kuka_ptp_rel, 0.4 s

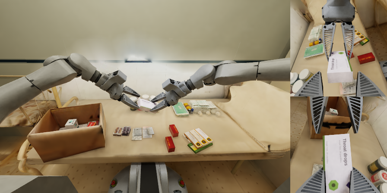R joints 24 -62 -118 -109 50 -7 34, 312 -24 256, 27 71 -66, 93 0 37, 53. L joints 37 63 35 -115 -25 29 -65, 292 65 301, 26 -71 -65, -93 0 -37, 75. Base. Camera -243 23 604, 89 0 -45, 0 -100 0

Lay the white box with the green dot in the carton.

R: GRIP(50.1)
L: PTP_REL {A1 -2.46, A2 -1.88, A3 5.93, A4 0.48, A5 0.10, A6 0.65, A7 3.98}
L: GRIP(61.9)
